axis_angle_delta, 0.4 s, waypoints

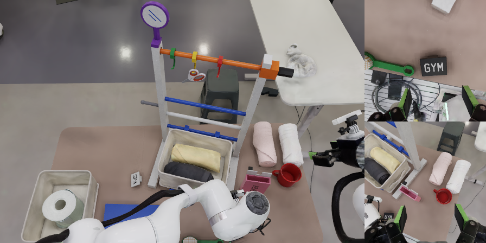R 396 -444 459, 52 24 -82, 42 -91 0, 82. L 236 -226 100, 0 0 -100, 31 -95 0, 83. Camera 3 -10 1233, 55 0 -84, -1 -100 0

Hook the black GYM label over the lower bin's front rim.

right position: 0.0 0.0 0.0; rotation: -0.86 -0.11 0.50 0.1; gripper: 8.4
left position: -0.2 0.1 -8.4; rotation: 0.12 0.98 -0.13 0.1; gripper: 8.2
